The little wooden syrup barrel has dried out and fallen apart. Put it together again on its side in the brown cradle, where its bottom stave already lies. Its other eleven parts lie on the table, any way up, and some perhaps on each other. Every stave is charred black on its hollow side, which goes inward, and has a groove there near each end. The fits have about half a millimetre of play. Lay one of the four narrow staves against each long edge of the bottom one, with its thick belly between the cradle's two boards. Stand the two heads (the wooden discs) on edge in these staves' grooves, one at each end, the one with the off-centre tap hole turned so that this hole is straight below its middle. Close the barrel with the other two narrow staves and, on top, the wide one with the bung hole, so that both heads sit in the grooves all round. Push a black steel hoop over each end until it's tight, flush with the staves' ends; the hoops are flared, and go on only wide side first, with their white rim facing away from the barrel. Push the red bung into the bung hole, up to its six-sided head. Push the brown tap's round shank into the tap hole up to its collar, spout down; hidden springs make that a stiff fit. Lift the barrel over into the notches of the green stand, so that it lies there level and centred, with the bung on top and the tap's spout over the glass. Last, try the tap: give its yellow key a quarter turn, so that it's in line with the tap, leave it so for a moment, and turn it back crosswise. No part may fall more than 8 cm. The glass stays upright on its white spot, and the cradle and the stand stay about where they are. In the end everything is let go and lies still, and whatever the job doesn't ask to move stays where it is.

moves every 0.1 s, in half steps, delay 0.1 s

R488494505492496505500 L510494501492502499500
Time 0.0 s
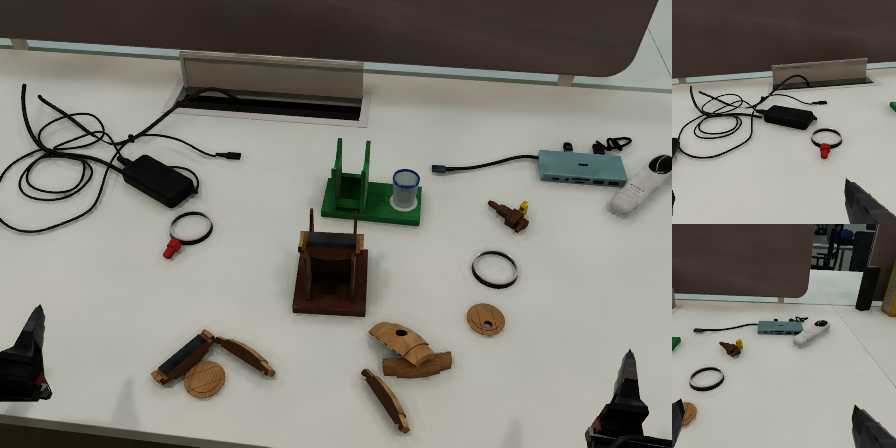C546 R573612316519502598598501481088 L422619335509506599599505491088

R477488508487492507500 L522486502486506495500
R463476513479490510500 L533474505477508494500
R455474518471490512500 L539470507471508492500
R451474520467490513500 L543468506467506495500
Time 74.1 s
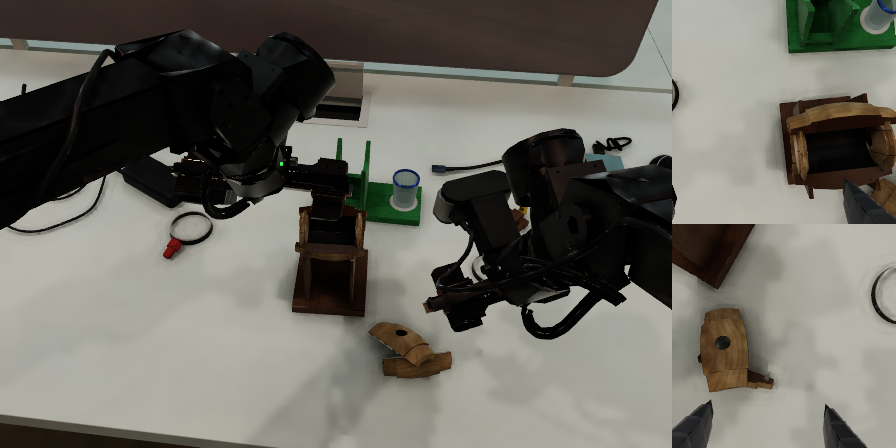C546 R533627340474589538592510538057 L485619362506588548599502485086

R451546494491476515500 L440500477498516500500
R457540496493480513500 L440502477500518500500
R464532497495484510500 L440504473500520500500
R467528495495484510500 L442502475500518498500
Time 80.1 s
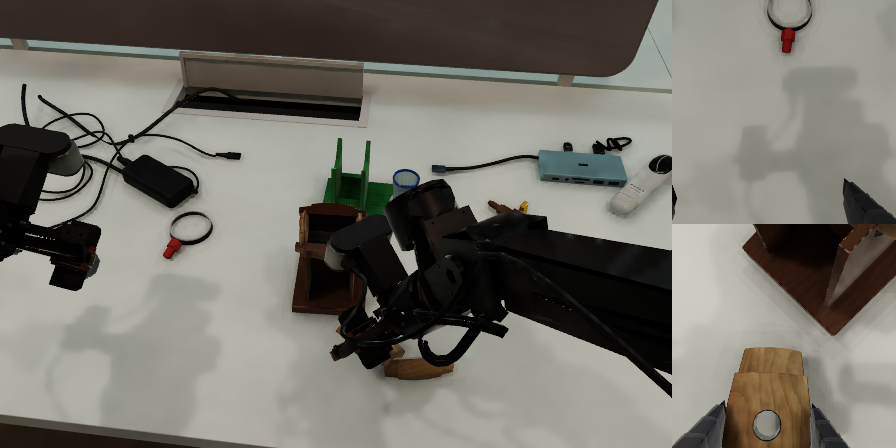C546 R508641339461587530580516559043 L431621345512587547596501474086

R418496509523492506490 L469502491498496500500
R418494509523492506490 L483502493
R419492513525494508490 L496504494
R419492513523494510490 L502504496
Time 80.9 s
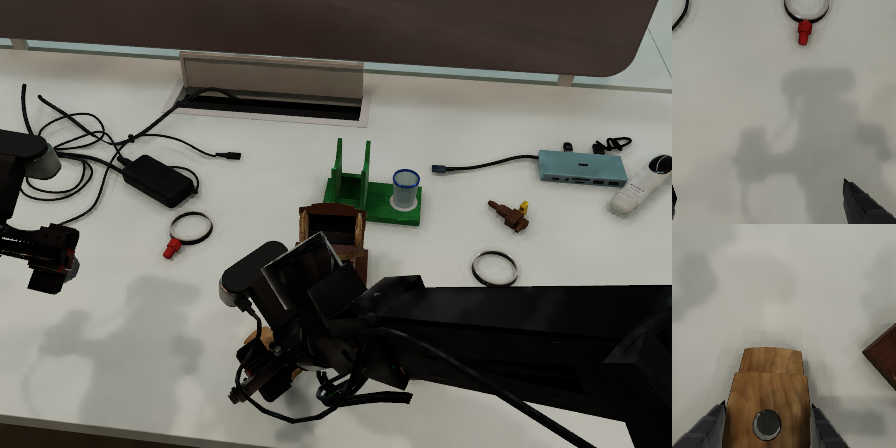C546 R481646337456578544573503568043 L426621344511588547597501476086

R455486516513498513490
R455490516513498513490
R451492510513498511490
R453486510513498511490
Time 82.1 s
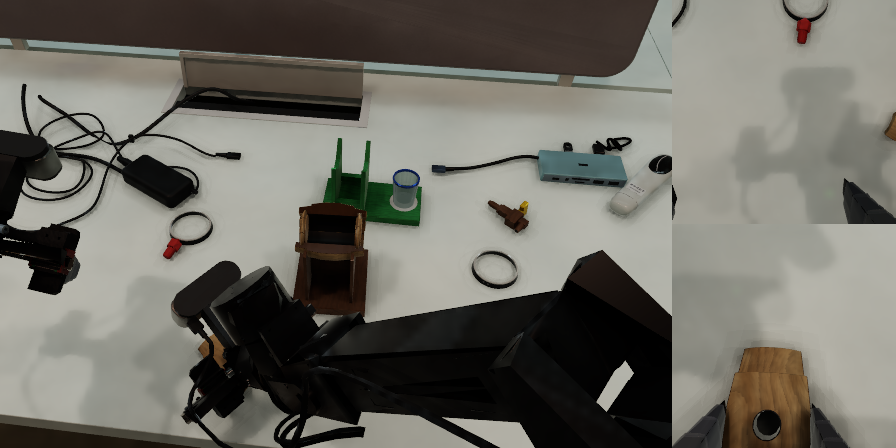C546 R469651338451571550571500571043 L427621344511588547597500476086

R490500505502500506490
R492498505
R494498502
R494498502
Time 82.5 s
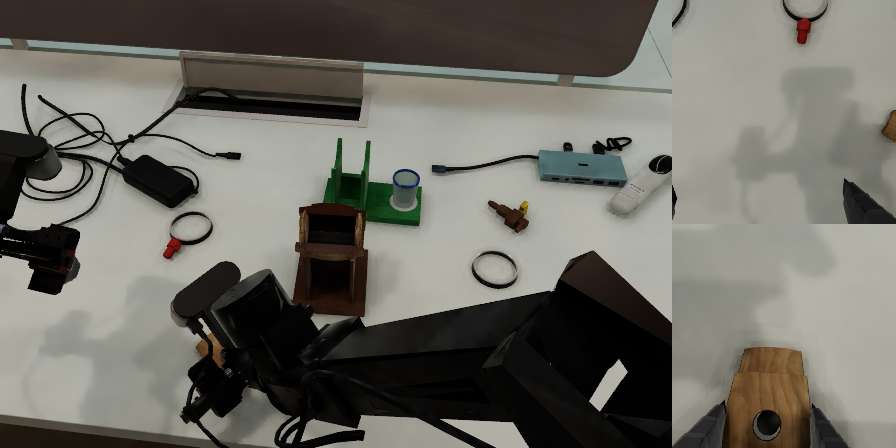C546 R468651338449570551571500570043 L427621344511588547597500476086

R494498502
R494498502
R494498502
R496498502
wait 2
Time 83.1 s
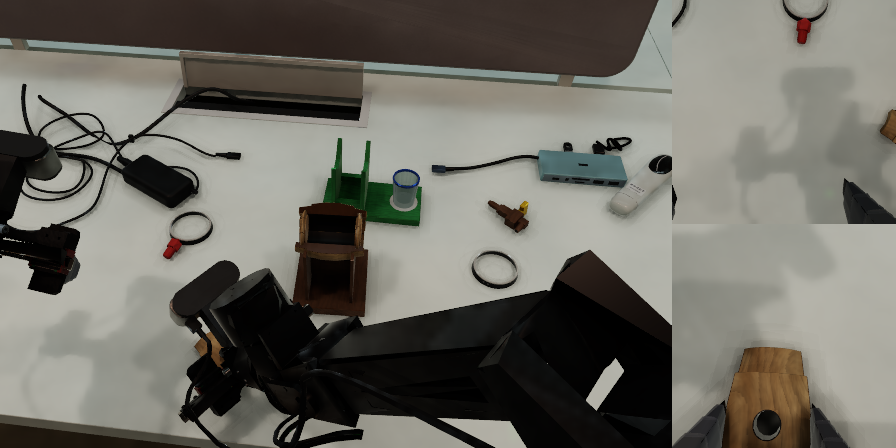C546 R468651339449569551571500570043 L427621344511588547597500476086

R498498500502498502514
R498498500502498500510
R500498502502500500506
R498494502
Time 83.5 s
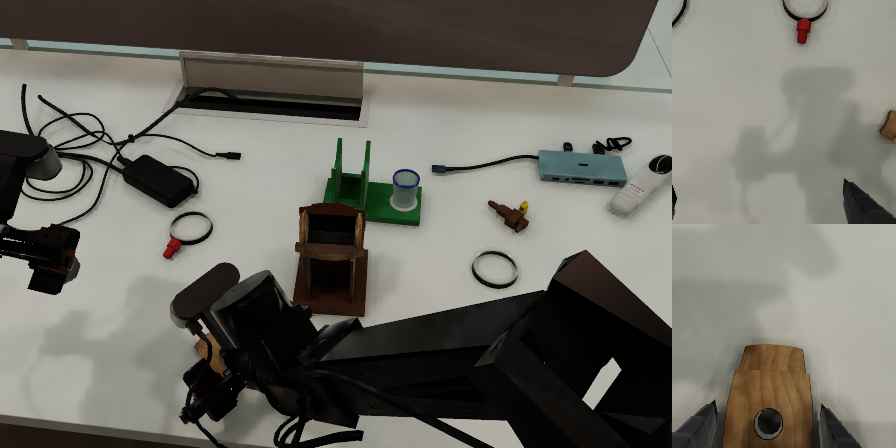C546 R468652338449570551571501571053 L427621344511588547597500476086

R498494502
R498494502
R502488498
R506482496
R519470488500502500500
R533464485498504498500
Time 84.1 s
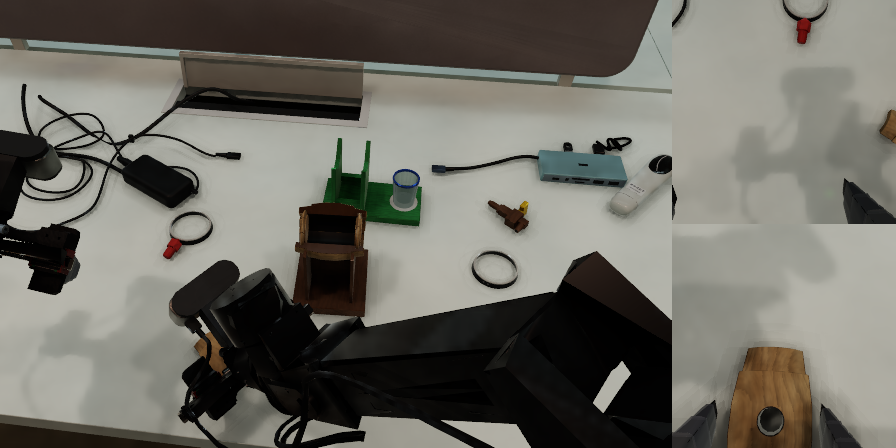C546 R468649338449569551571500571053 L427621344511588547597500476086

R555470485492514497500
R571480486488522495500
R557492491490518495500
R560498493490520495500
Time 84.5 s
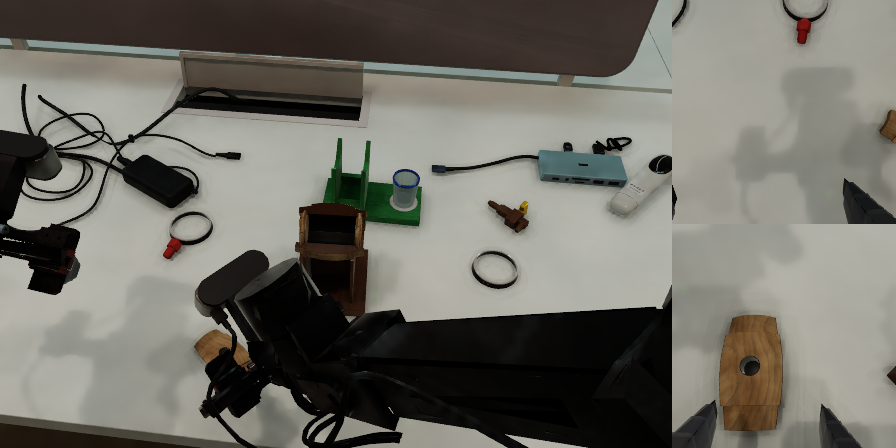C546 R477643335454571552576502565053 L427621344511588547597500476086

R570502492487526493500
R570502496487528493500
R572502496487528493500
R578502492485528493500
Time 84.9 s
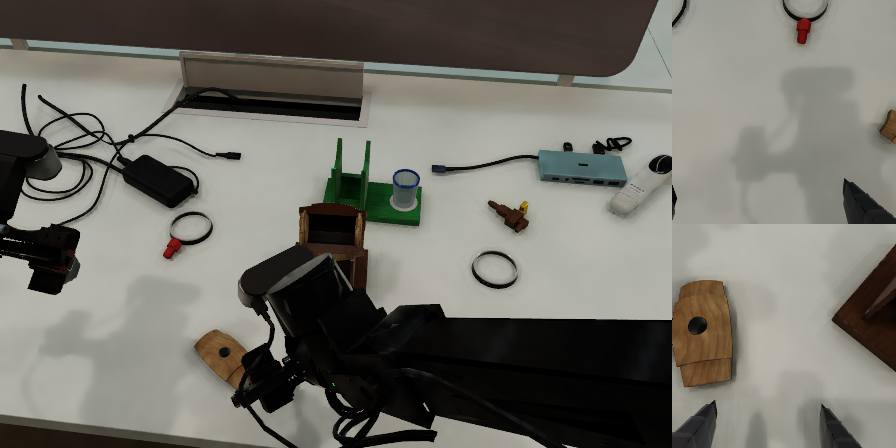C546 R488643335464576554585503553053 L427621344511588547597500476086

R572502492487526493500
R574502492487528493535
R580504491487530493535
R574502492489528493522
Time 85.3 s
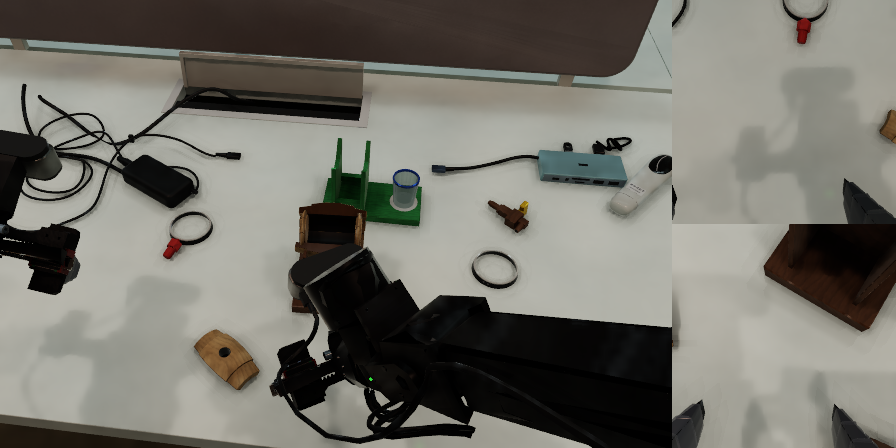C546 R501642334475581553592503538075 L427621344511588547597500476086

R570504492489526493505
R561502491490524495500
R555504491492522495500
R546504492494518495500
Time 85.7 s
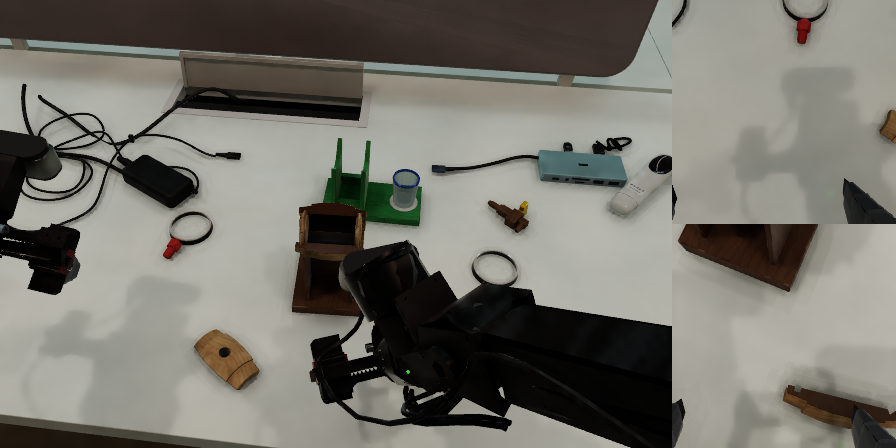C546 R513642334486585551597502523087 L427621344511588547597500476086

R534504493494512497500
R530502494496510496500
R526502494496510496500
R526502494496508496500
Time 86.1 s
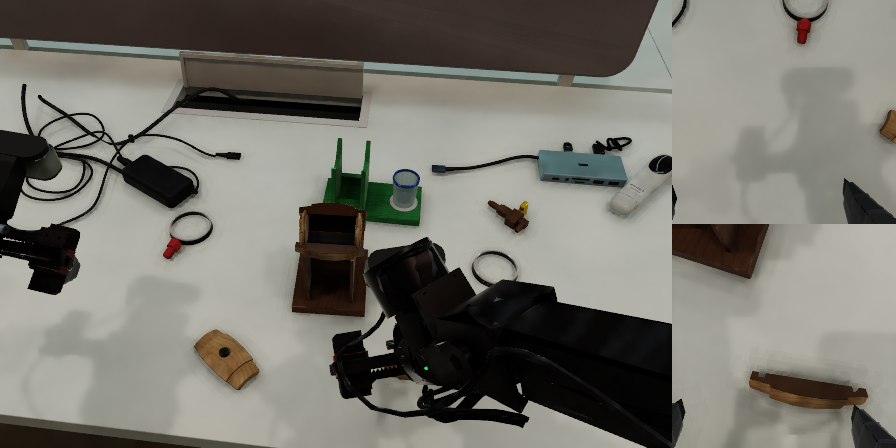C546 R518641333491586550599502515087 L427621344511588547597500476086

R524502494496508496500
R524502494496508496500
R524504494496508496500
R522502494498508496500
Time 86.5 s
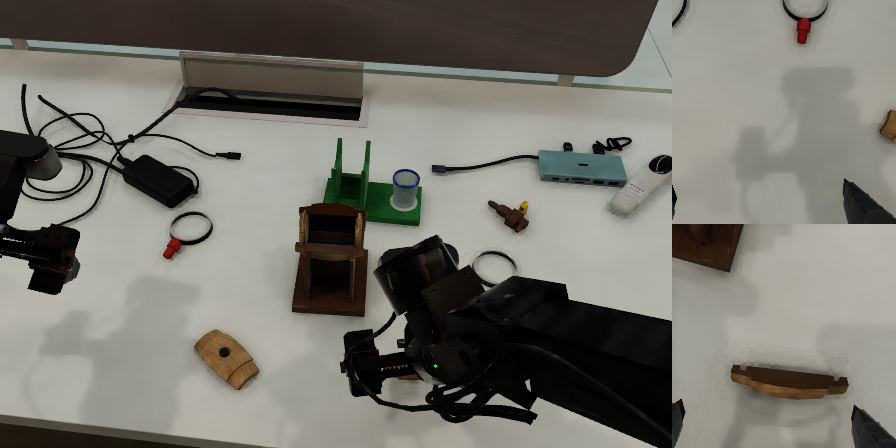C546 R521641333493587549599501512087 L427621344511588547597500476086

R516502495498506496500
R510504495
R508504497
R506502498
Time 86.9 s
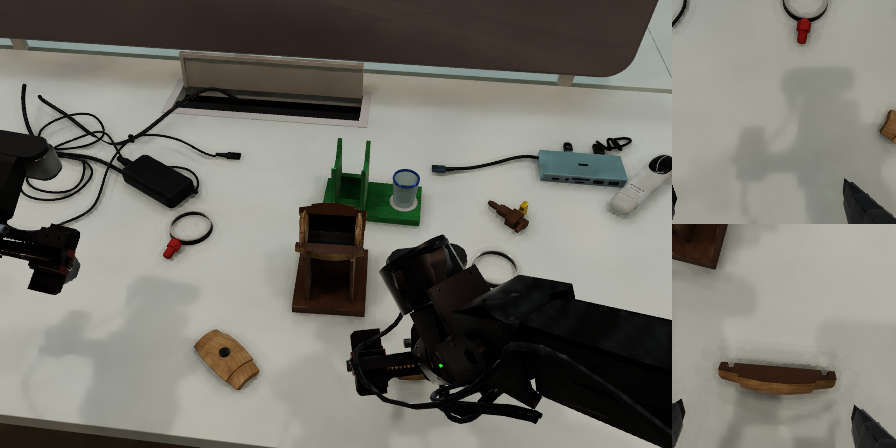C546 R523641333495587548600500509087 L427621344511588547597500476086

R506502498
R506502498
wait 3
R500510504
R501518508500504500500
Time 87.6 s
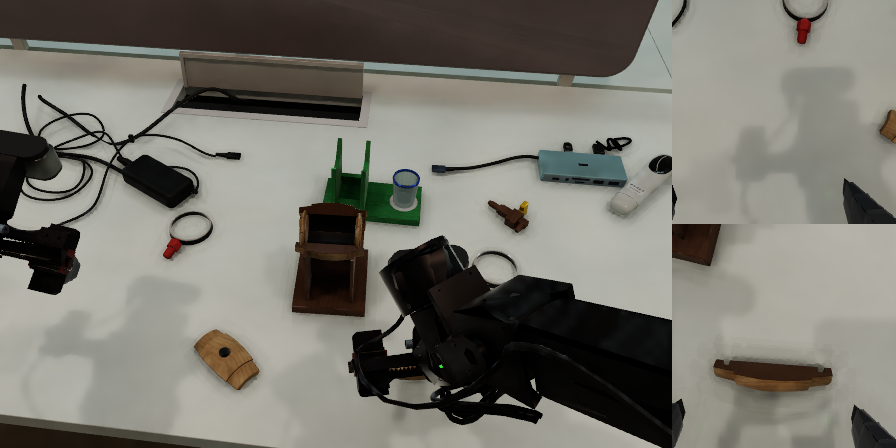C546 R523642332496588548600499509087 L427621344511588547597500476086

R499528512
R499528514500506502500
R499524512
R499518512
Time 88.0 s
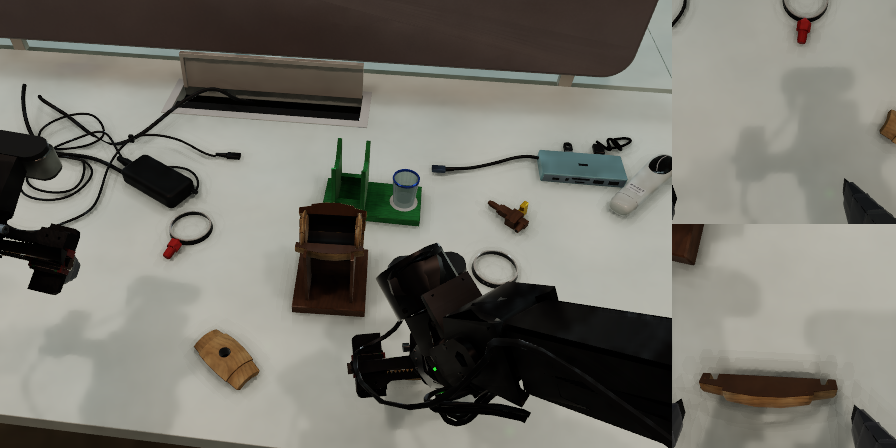C546 R523647334498588547600499506087 L427621344511588547597500476086

R497516510
R497516510
R497514508
R499510506
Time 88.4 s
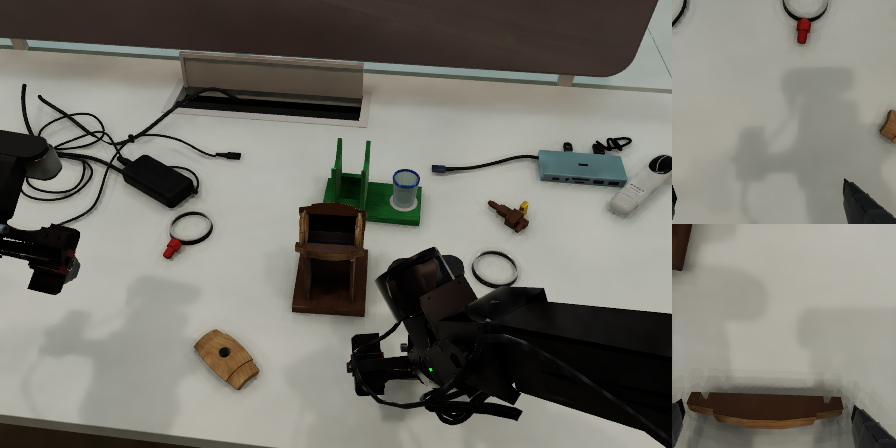C546 R523649336498588548600500504087 L427621344511588547597500476086

R496510504
R497514506
R496510504
R498504502
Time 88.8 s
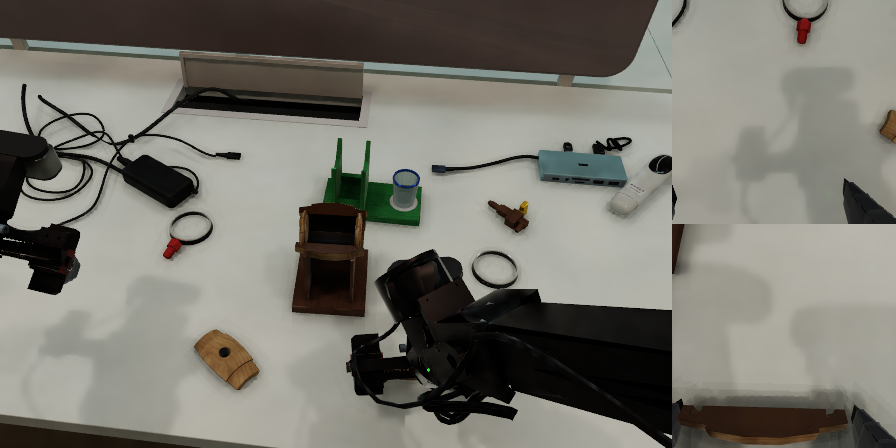C546 R523651337499588548600500504087 L427621344511588547597500476086

hold
hold
R496502500500498500481
R496502500500498500481
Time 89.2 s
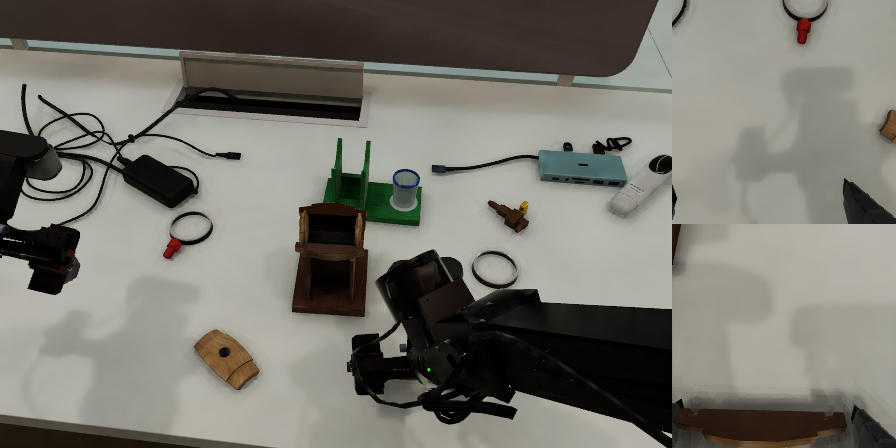C546 R523652337499588548600499504084 L427621344511588547597500476086

R498502500500500500489
R498502498500500500489
R498502498500500500489
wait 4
R500488498
R498476498
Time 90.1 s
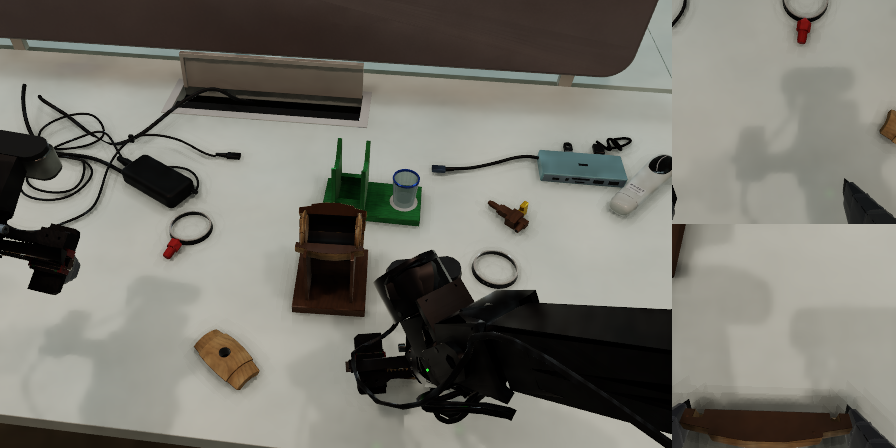C546 R523651337498588548600499504080 L427621344511588547597500476086

R492450505
R485428515
R473412532502506504490
R463408543502510502490
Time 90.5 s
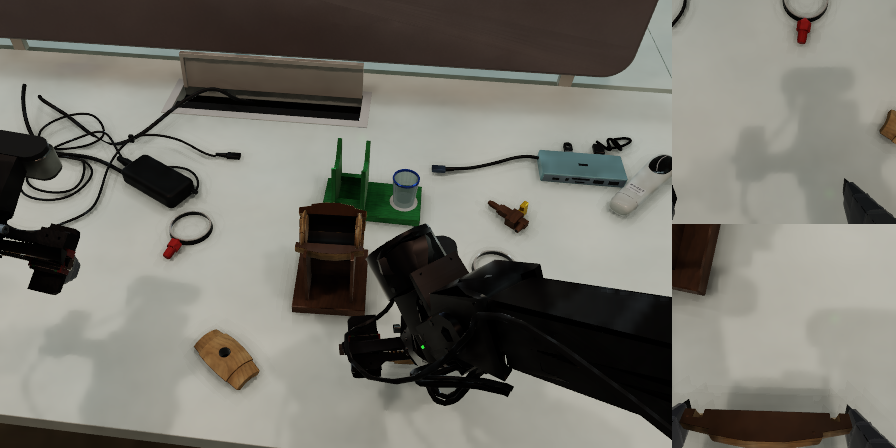C546 R520642339498588548600500505080 L427621344511588547597500476086

R456408552502512502490
R456414552500514500490
R458420554500514500490
R458424554502514500490
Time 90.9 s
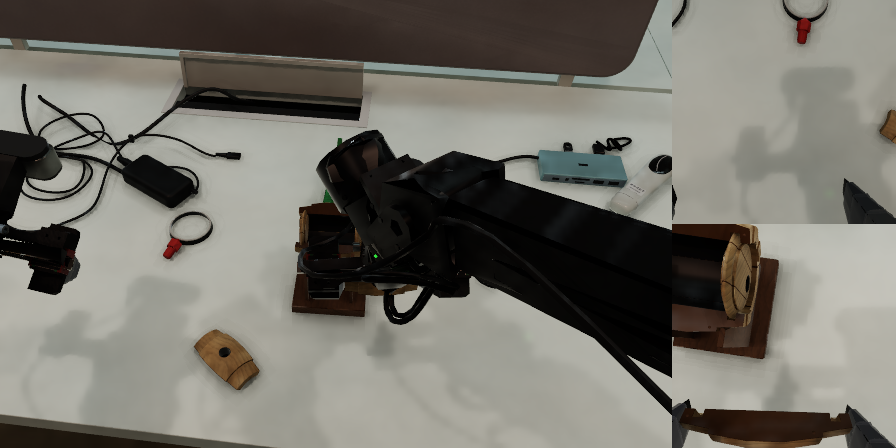C546 R510625350499587549600502499080 L427621344511588547597500476086

R466454545502512498490
R475480534502510498490
R482494528500508498490
R486490525502508500490
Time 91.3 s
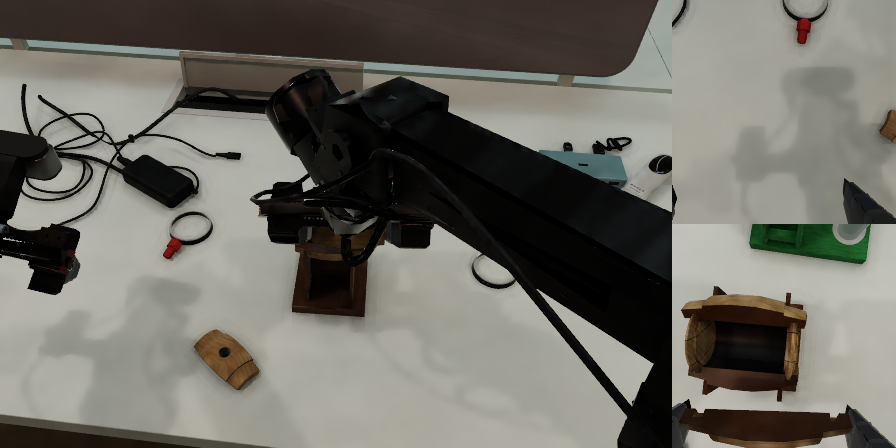C546 R502619359501587549600502494080 L427621344511588547597500476086

R490494519504506500490
R491498513504506500490
R493500511
R495498512
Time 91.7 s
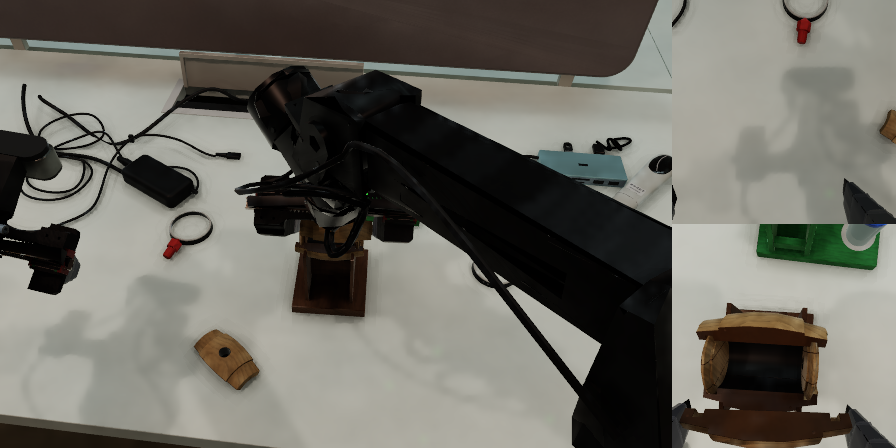C546 R499620362503587549600502491080 L427621344511588547597500476086

R495496512
R497498510
R497500506
R499496506
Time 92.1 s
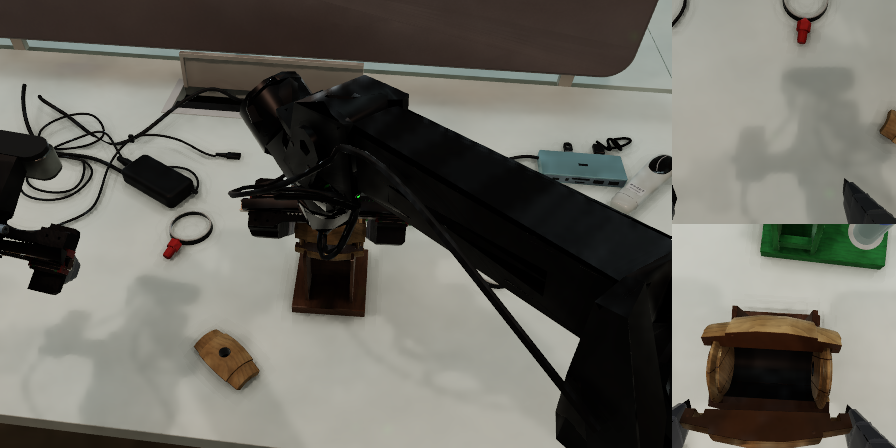C546 R497622362503587549600502491080 L427621344511588547597500476086

R502494506
R504492506
R504490506
R504490506
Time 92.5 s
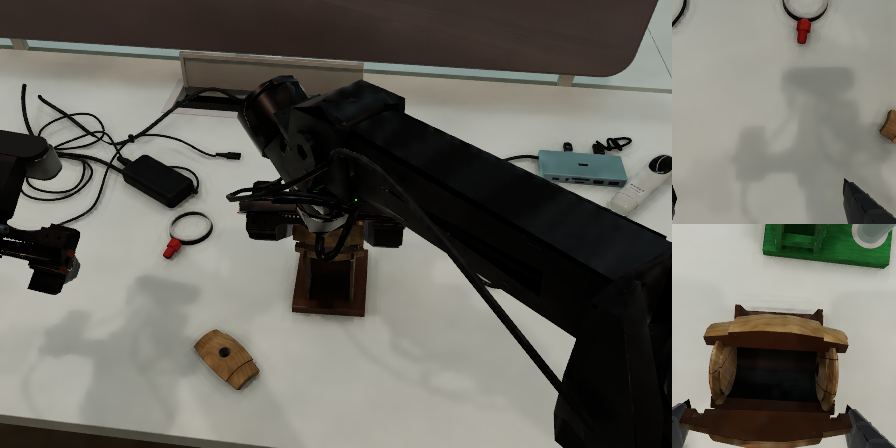C546 R497623362503587549600502491080 L427621344511588547597500476086

R504490506
R502490506
R502492504
R502492502
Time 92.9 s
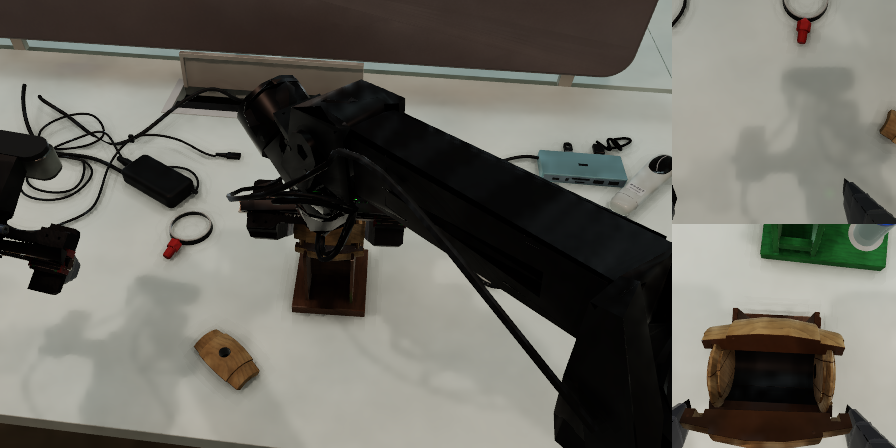C546 R497622363503587550599502490080 L427621344511588547597500476086

R500494502
R500494502
R500496500
hold
hold
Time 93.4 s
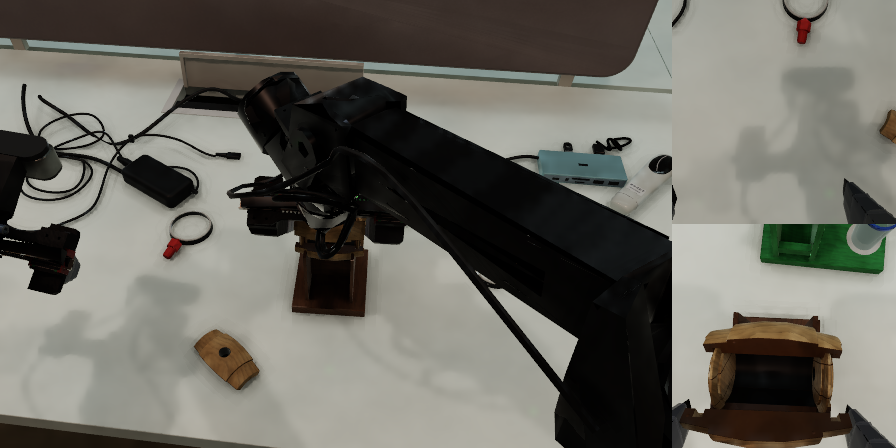C546 R497622363503586550599502490080 L427621344511588547597500476086

hold
hold
R500506498
R500508500498502500490
R500506500
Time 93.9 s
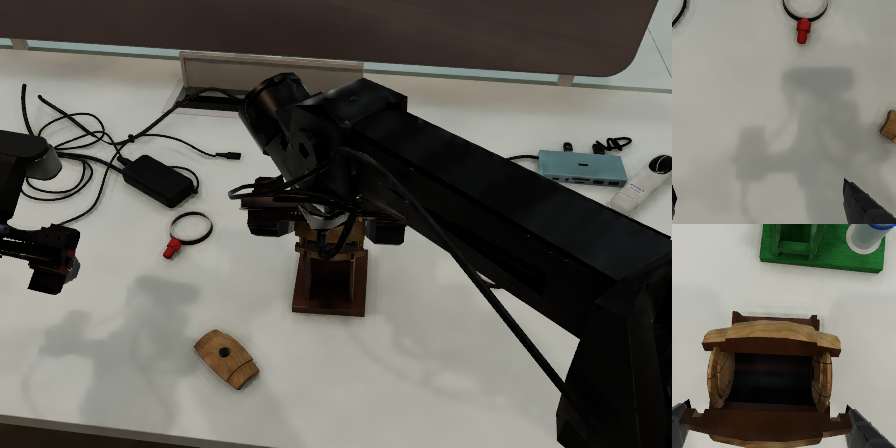C546 R498622363503586550599502490080 L427621344511588547597500476086

hold
R500508500
R500510500498500498490
R500516500498500496490
R500520500496500496490
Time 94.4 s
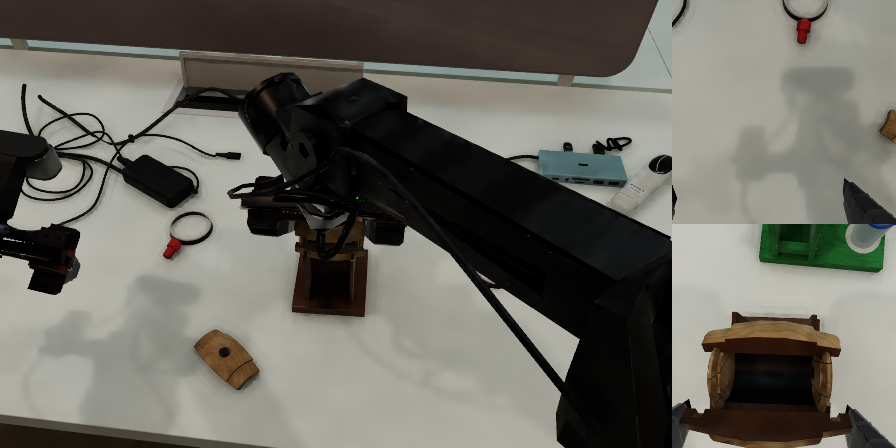C546 R498622363504586550599502489080 L427621344511588547597500476086

R498520500
R498520500496498496490
R500516502
R500516504
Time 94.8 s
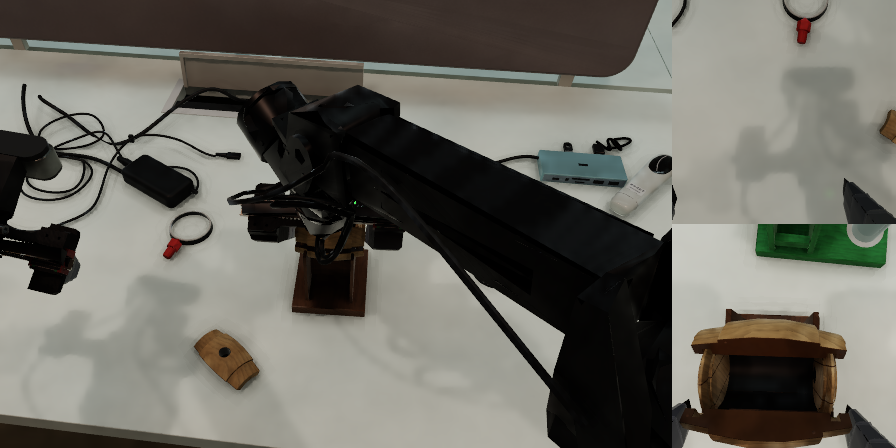C546 R498625363505587549599501489080 L427621344511588547597500476086

R500512504
R500512502
R500510500
R500508500
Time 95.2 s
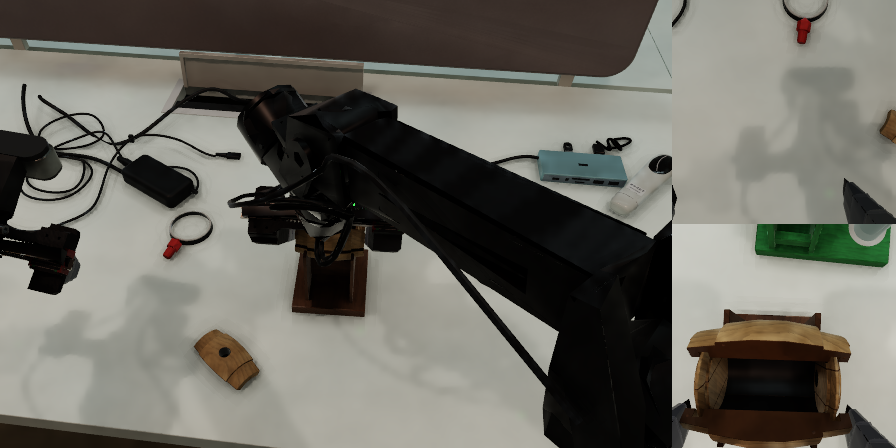C546 R498626364505587549599500489080 L427621344511588547597500476086

R500506500
R500508500
R498506500
R498506500
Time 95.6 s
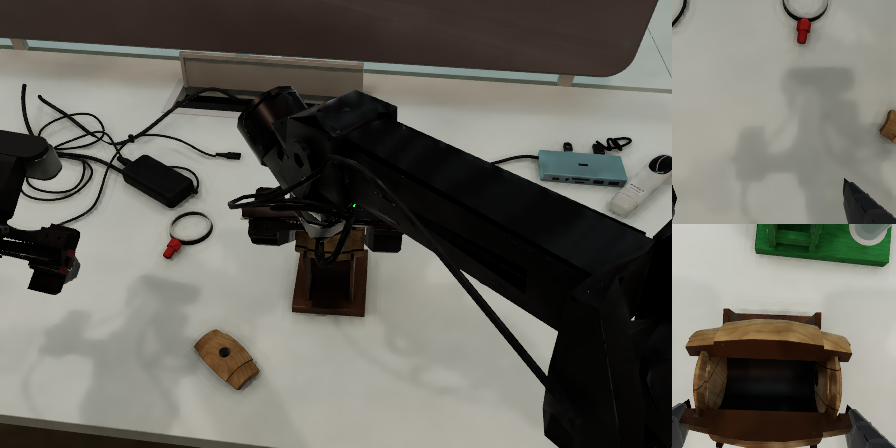C546 R498626364505587549599500489080 L427621344511588547597500476086

hold
hold
hold
R500502500500502500514 L518512495500506500500
R500502500500502500509 L537522491500514500500
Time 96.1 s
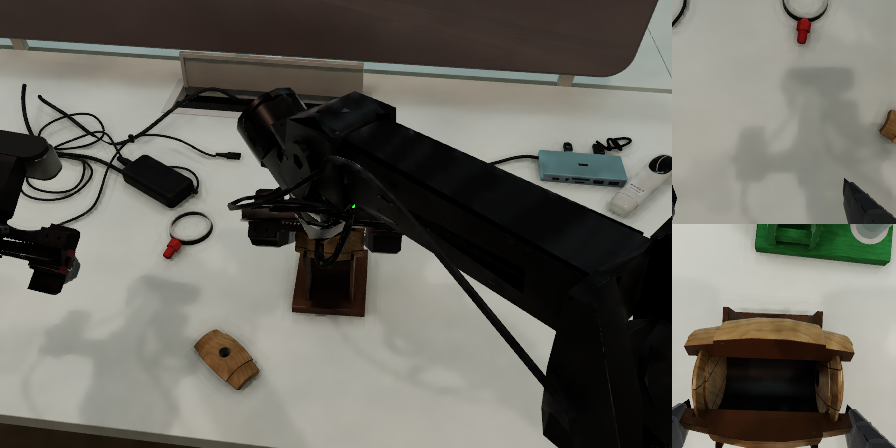C546 R497627363505587548599500489081 L427622344512588546597500475086

R500494498500500500507 L553532488502518500500
R500484496 L559534487504520500500
R500482496 L549528490504516500500
R501472490 L548528492504516500500
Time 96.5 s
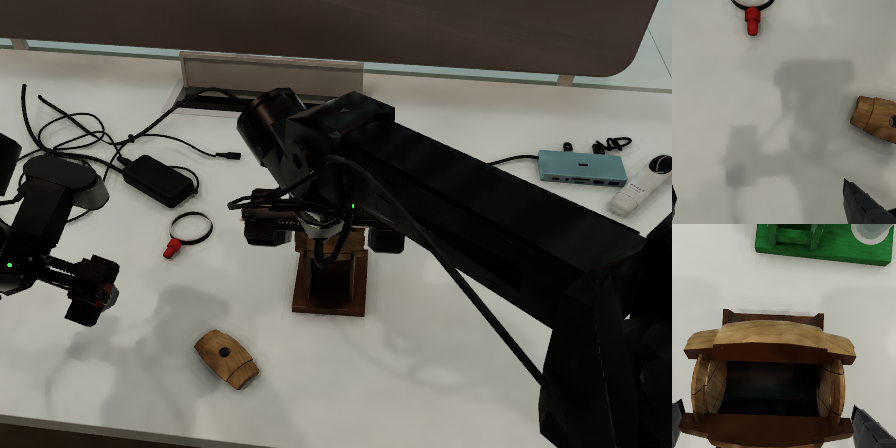C546 R497627364505587548599500489087 L437628341518588544593500462086

R501462486 L555532491504518500500
R501460484 L551532490502516500500
R510454477 L551532490502516500500
R522450470498500500500 L557534489504518500500
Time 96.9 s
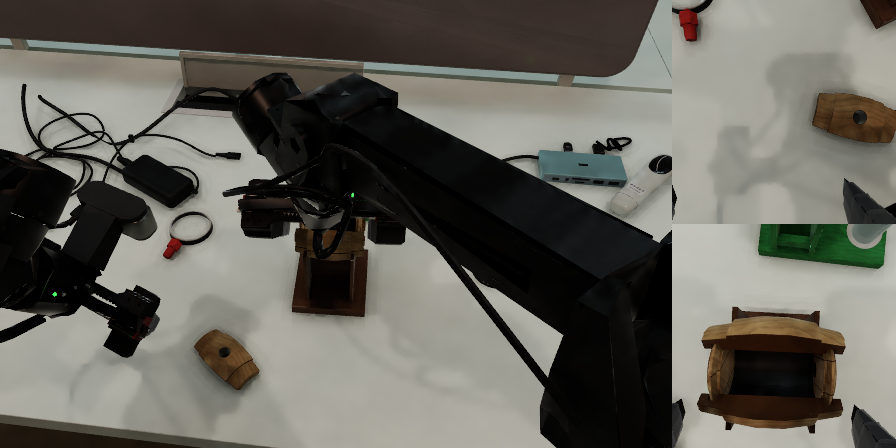C546 R497622362505588548599500490087 L447634338524587542587500451086

R524452470 L551532490504518500500
R539468467496494500500 L551532492504518500500
R557478461496488500500 L557534489504520500500
R553482467498488500500 L549530490502516500500
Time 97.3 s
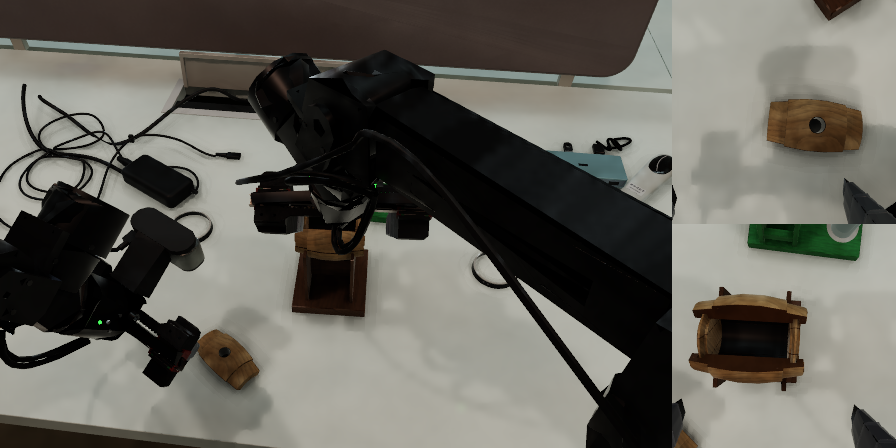C546 R503615357505588546600499492087 L458641335530587540580500440086

R550484472500486502500 L538522493504512498500
R556494469498484502500 L532518495504510498500
R562494471498484502500 L530518494502510500500
R562494473500484502500 L518512497502506500500
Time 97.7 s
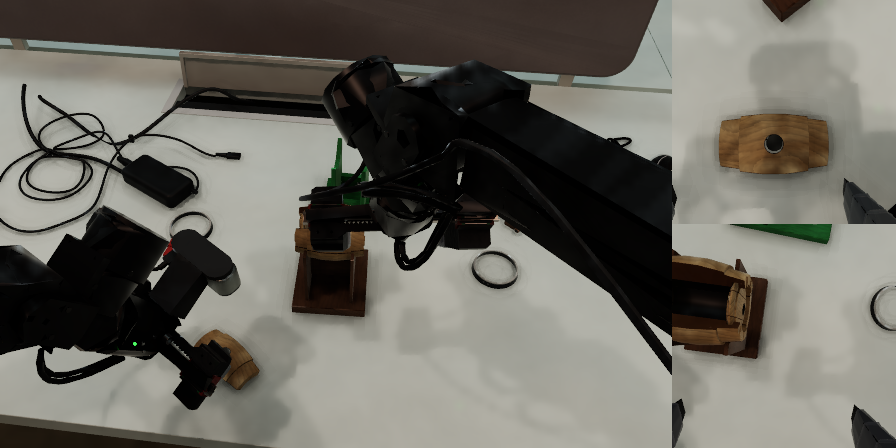C546 R516614351501589545600499499087 L465645334534586538574500433086

R562500473502480502500 L506506500
R558502473502480502500
R556504479502482502500
R549506484502484502500
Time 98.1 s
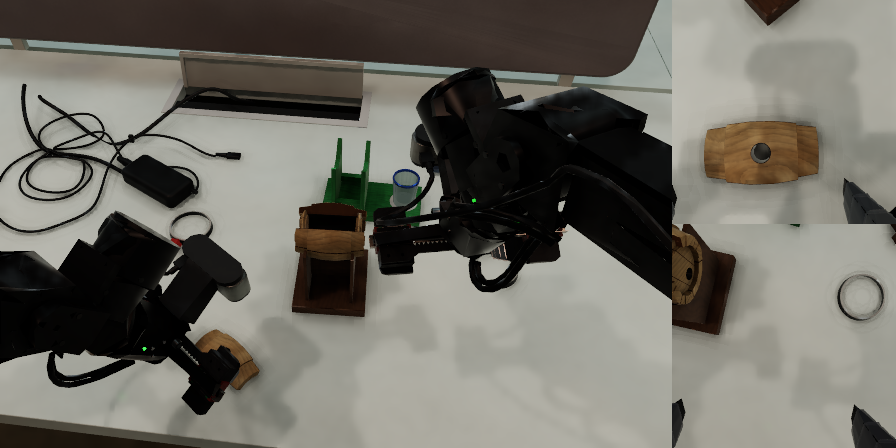C546 R529614346496589545600500509087 L467646333535586537573500432086

R539506487504484502500
R531504487504486502500
R519502490502490502500
R513502493502492502500
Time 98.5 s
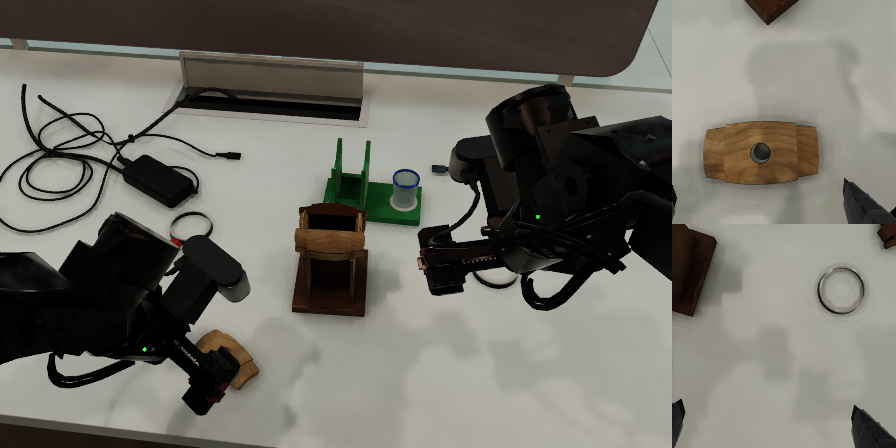C546 R537616343493589546599500516087 L467646333535586537573500432086

R513502493502492502500
R511500493502494502500
R509500493502494502500
R509502493502494502500
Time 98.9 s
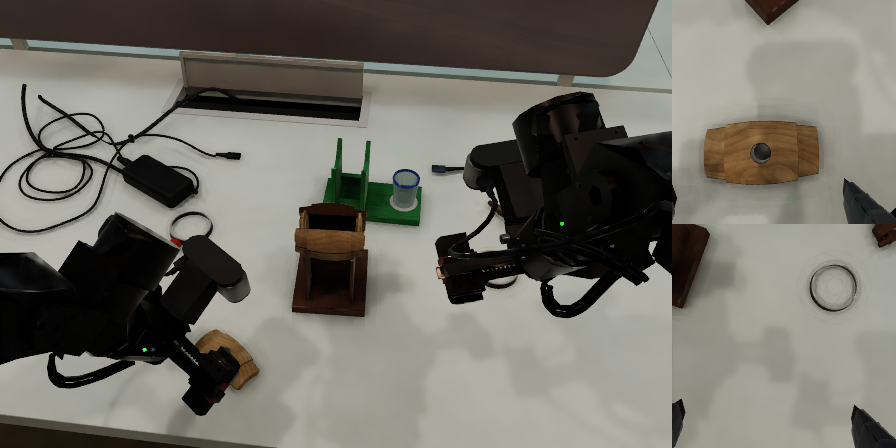C546 R541617342491588546598500519087 L467646333535586538573500432086

R510502495502494502500
R510500495502494502500
R504498496
R498498496
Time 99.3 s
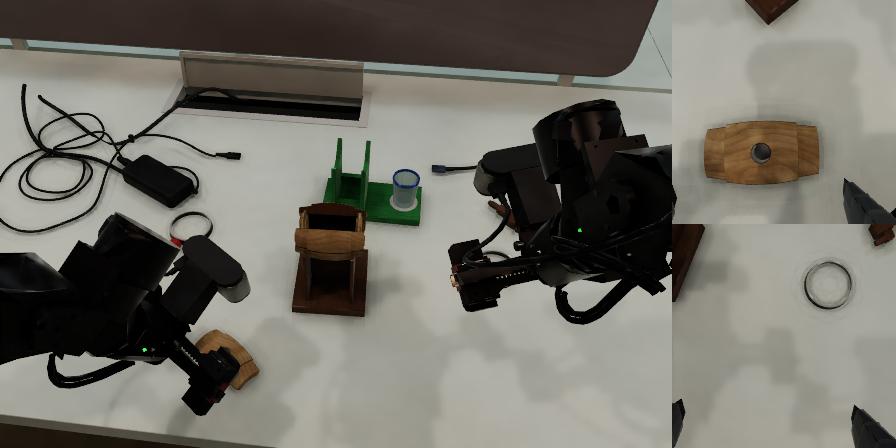C546 R544618341490588547598499522087 L467646333535586538573501432086

R496498496
R496498496
R496498496
R496498496
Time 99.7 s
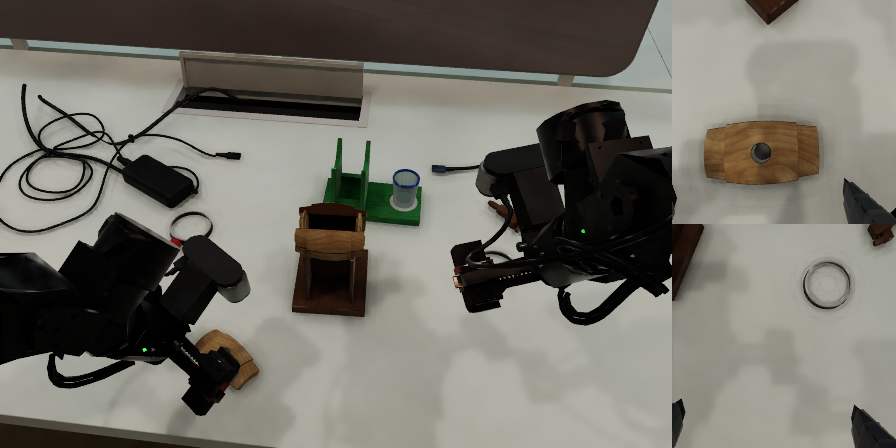C546 R544618341490588547598499522087 L467646333535586538573501432086

R496498498
hold
hold
L502508504
L505516508
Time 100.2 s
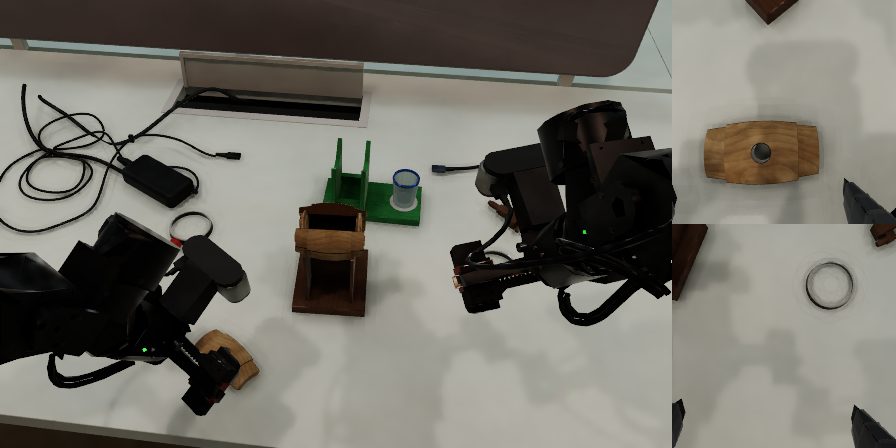C546 R543617341489588547597500522087 L467646333535586538573501432087

L509524511
L511524513
L509520511
L509516509
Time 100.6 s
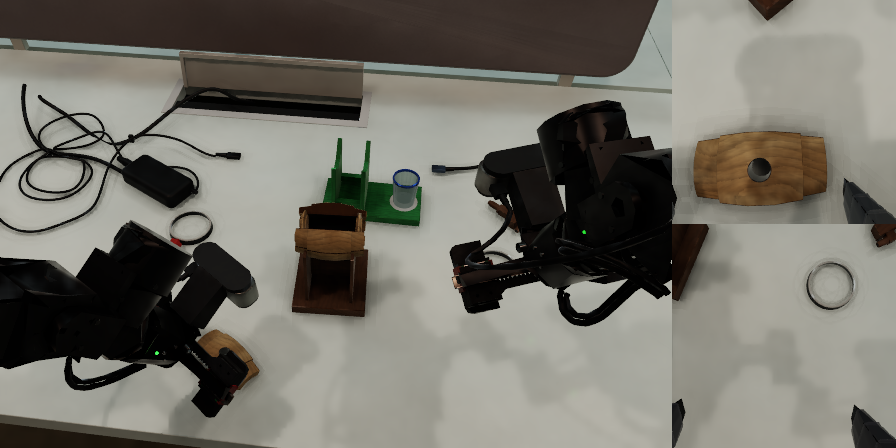C546 R543617341489588547597500523087 L468651335534586537573501432087

L507514507
L507512507
L507510507
L504506506
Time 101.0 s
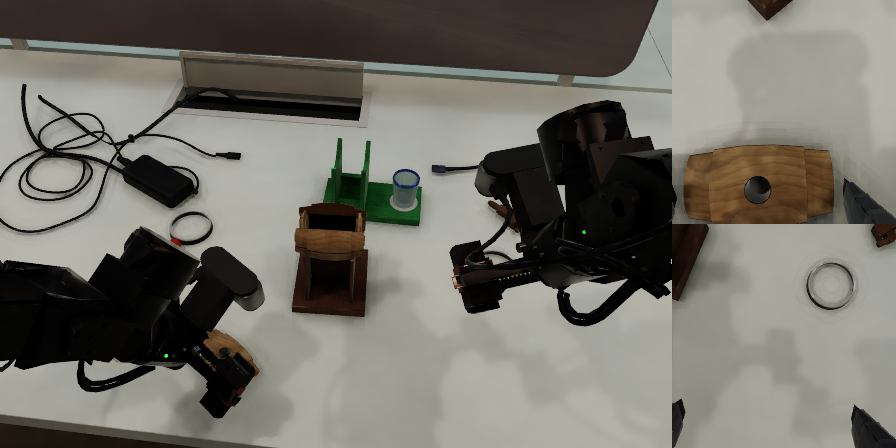C546 R543617341489588547597500523087 L469654336534586537573501431087

L504506506
L504508506
L504506504
hold
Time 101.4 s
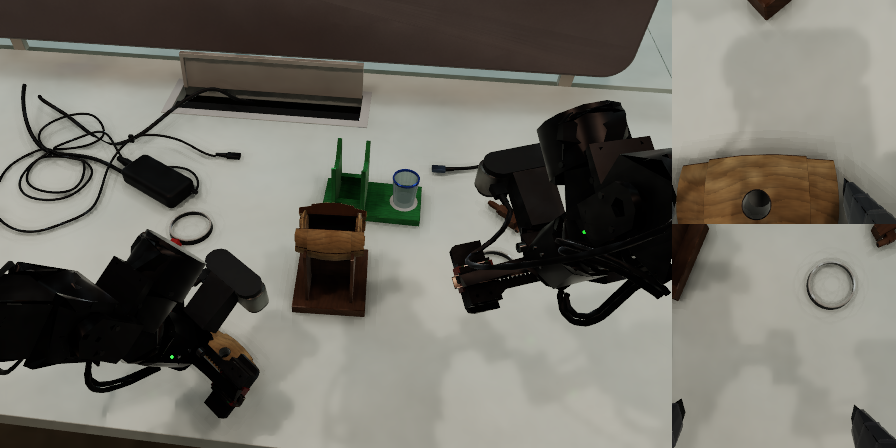C546 R543617341489588547597500523087 L470656337534586537573501431087

hold
hold
L500500500498498500481
L500500500498500500481
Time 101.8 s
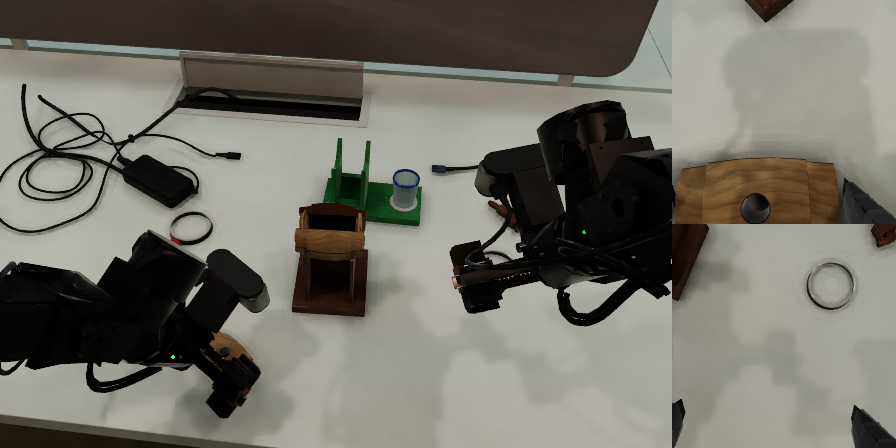C546 R543617341489588547597500523087 L470656337534586538573501431083

L500500500498500500489
L500500500500500500489
L500500500500500500488
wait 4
R525500492500506500500 L500486500
R551500484500510500500 L500474500
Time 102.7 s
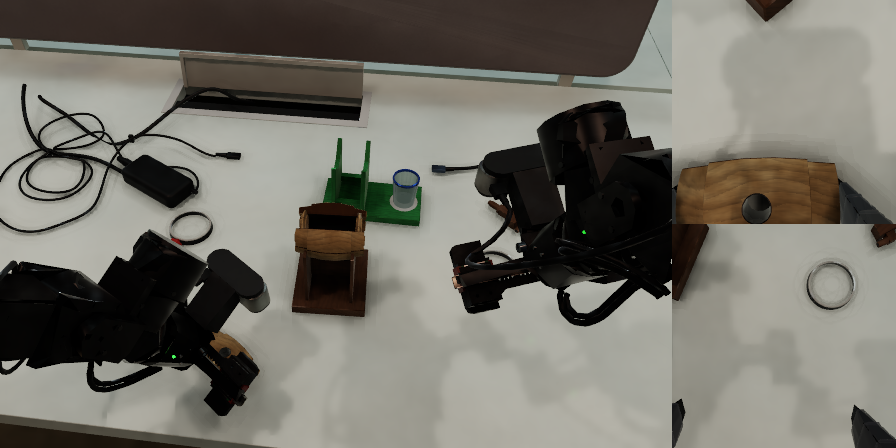C546 R544617341489588547597500522087 L470656337534586537573501431080

R565498481500512498500 L507450507500494500490
R562500477500512498500 L511434513498490500490
R535502483498506500500 L520430522498482500490
R511502493 L524438526496478500490
